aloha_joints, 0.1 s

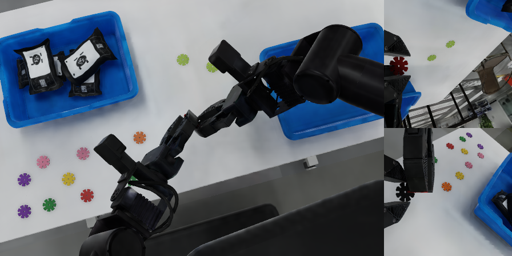R joints -34 -38 62 -90 -59 49 15, 349 -27 107, 0 62 -78, 68 -58 -45, 31. L joints 13 21 -30 -95 66 8 1, 367 4 119, 68 -58 -45, -1 -62 79, 31. Camera 149 49 1008, 21 -6 -97, -26 -97 0
[0.226, 0.358, -0.527, -1.651, 1.156, 0.139, 0.017, 0.30, -0.602, -0.657, 1.083, -1.575, -1.034, 0.849, 0.261, 0.30]

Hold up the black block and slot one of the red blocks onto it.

[0.226, 0.360, -0.528, -1.653, 1.160, 0.146, 0.019, 0.15, -0.602, -0.657, 1.083, -1.575, -1.034, 0.849, 0.261, 0.15]
